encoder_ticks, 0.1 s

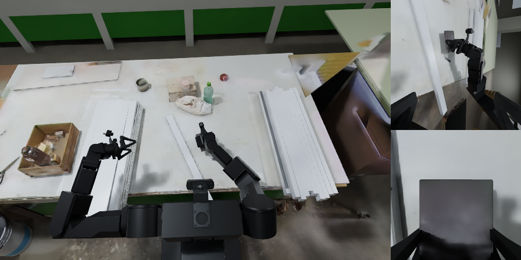R joints -39 8 46 -74 -28 -25 74, 546 -45 67, 41 12 -90, 27 -96 0, 63. L joints 11 -68 0 105 133 24 -62, 391 331 312, 38 -81 -45, 4 -47 88, 89. Camera -156 16 1273, 55 -1 -84, -4 -100 -2
1604,2134,2567,1203,1728,1763,2887,63,2175,1274,2045,3246,3557,2318,1344,89

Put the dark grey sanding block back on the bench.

1617,2154,2547,1213,1732,1741,2869,22,2175,1274,2045,3246,3557,2318,1344,90
